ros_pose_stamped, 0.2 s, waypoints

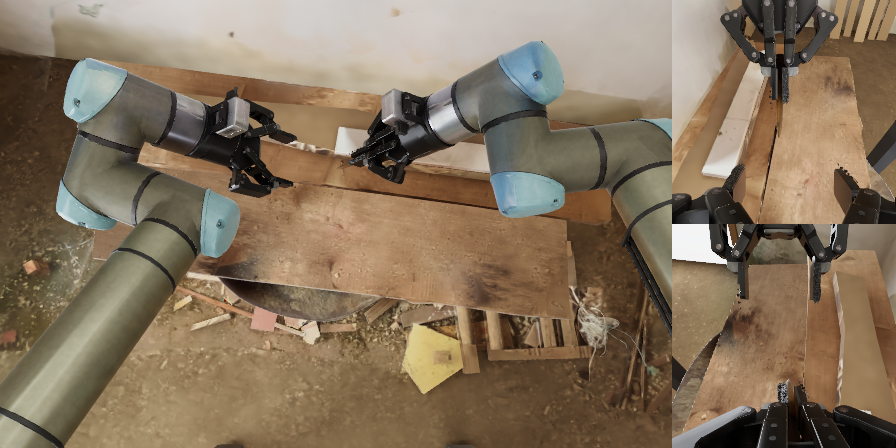R 650 -11 221, -1 64 -77, 100 1 -1, 8. L 640 105 229, 0 -70 -71, -100 0 0, 73. Camera 336 25 973, 26 0 -97, 0 -100 0
right_pose: {position: {x: 0.6503, y: -0.0108, z: 0.2214}, orientation: {x: -0.664, y: -0.667, z: -0.235, w: 0.243}}
right_gripper: {position: 0.0080}
left_pose: {position: {x: 0.6398, y: 0.1053, z: 0.2291}, orientation: {x: 0.655, y: -0.653, z: 0.268, w: 0.270}}
left_gripper: {position: 0.0731}

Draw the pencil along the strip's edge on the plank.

right_pose: {position: {x: 0.6522, y: -0.0272, z: 0.2265}, orientation: {x: -0.664, y: -0.667, z: -0.236, w: 0.243}}
right_gripper: {position: 0.0000}
left_pose: {position: {x: 0.6397, y: 0.1105, z: 0.2367}, orientation: {x: 0.654, y: -0.653, z: 0.270, w: 0.270}}
left_gripper: {position: 0.0728}
